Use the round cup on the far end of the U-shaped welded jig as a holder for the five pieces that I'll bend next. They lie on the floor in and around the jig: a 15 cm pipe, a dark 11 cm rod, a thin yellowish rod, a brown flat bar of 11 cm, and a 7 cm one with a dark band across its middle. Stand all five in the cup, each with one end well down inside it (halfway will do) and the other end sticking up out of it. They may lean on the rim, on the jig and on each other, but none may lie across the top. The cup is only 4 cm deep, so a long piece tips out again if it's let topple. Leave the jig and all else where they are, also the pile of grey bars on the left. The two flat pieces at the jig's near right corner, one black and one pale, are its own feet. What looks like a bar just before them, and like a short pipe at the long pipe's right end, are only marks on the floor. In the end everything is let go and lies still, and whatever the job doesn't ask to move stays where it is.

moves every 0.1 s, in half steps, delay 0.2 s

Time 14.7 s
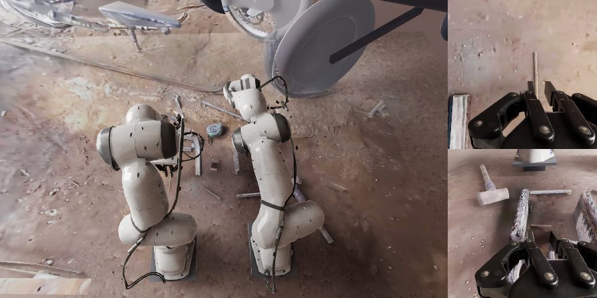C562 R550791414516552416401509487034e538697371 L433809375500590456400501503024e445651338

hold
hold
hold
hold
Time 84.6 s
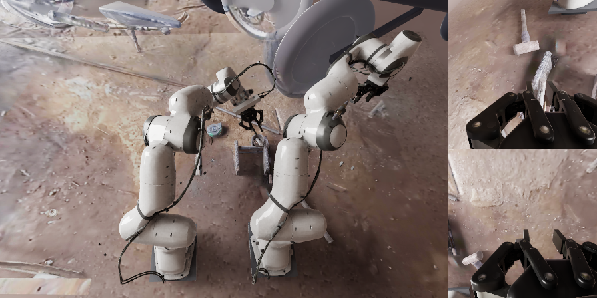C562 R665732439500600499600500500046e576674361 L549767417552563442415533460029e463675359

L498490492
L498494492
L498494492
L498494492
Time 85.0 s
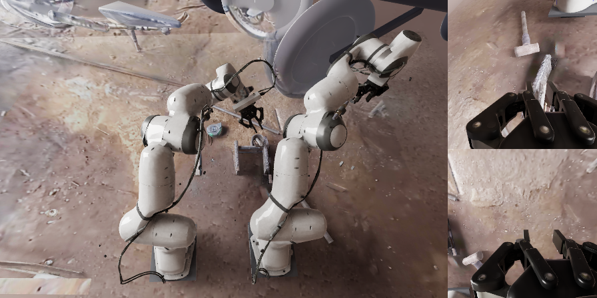C562 R665732439500600499600500500046e576674361 L549764417551564442414533460029e463673358

L500494494
L500494498
L500496500
hold
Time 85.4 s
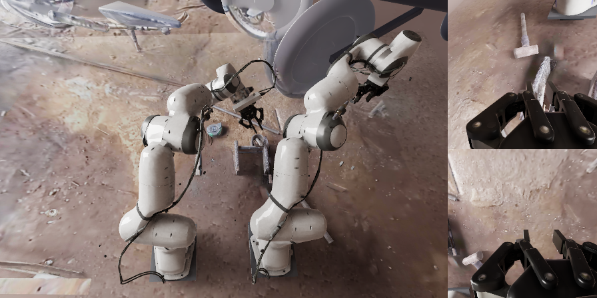C562 R665732439500600499600500500046e576674361 L548763416551563441414532460029e463673358

hold
hold
hold
hold
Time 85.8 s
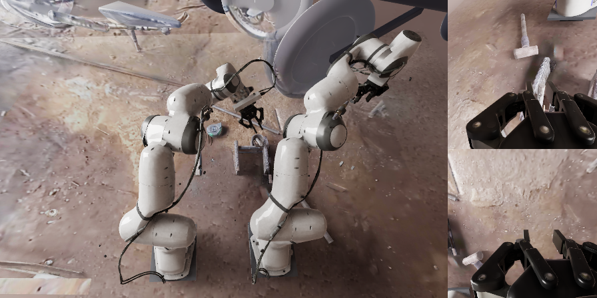C562 R665732439500600499600500500046e576674361 L548763416551563441414531460029e463673358

hold
hold
hold
hold
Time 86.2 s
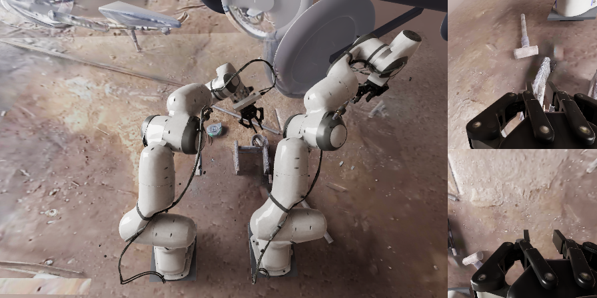C562 R665732439500600499600500500046e576674361 L548763416551563441414531460029e463673358

hold
hold
hold
hold
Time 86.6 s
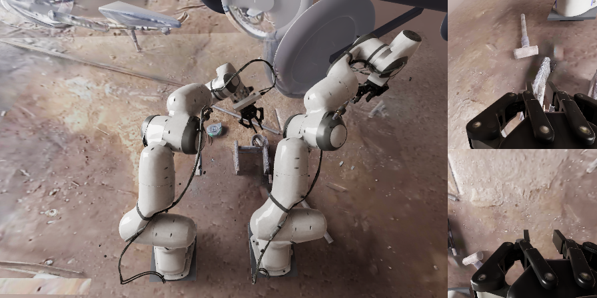C562 R665732439500600499600500500046e576674361 L548763416551563441414531460029e463673358

hold
hold
hold
hold
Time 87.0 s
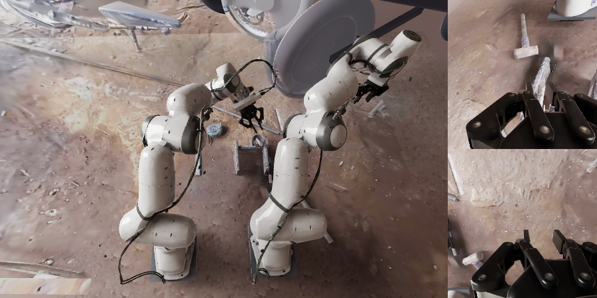C562 R665732439500600499600500500046e576674361 L548763416551563441414531460029e463673358

done
